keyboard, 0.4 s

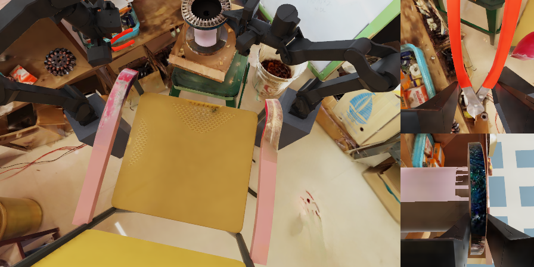R 84 624 540, -87 4 48, -3 -100 3, 11. L -274 625 443, 15 97 18, 16 15 -98, 36. Camera 903, 0 97 25, 100 0 0

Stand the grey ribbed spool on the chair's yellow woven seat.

R> a1 r9 w1 x11 L> x36
